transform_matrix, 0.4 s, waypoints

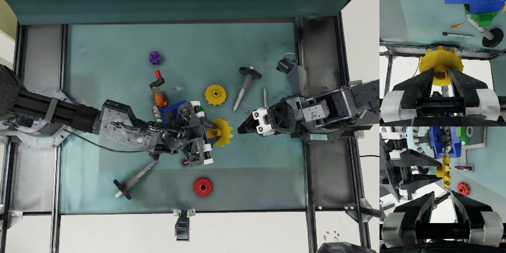R -81 -158 260, -12 70 -70, 13 -69 -71, 29. L -81 -87 209, 13 -70 -70, 98 19 -1, 23. Camera -161 -10 797, 16 -2 -99, -2 -100 2
right matrix: 0.983 0.134 -0.124 -0.081 0.182 -0.689 0.701 -0.158 0.009 -0.712 -0.702 0.260; gripper: 0.029
left matrix: -0.142 0.981 0.129 -0.081 0.690 0.192 -0.698 -0.087 -0.710 -0.010 -0.705 0.209; gripper: 0.023

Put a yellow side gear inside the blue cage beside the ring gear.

right matrix: 0.984 0.131 -0.118 -0.081 0.177 -0.693 0.699 -0.158 0.010 -0.709 -0.705 0.255; gripper: 0.028
left matrix: -0.117 0.986 0.117 -0.091 0.675 0.166 -0.719 -0.089 -0.729 -0.005 -0.685 0.208; gripper: 0.013
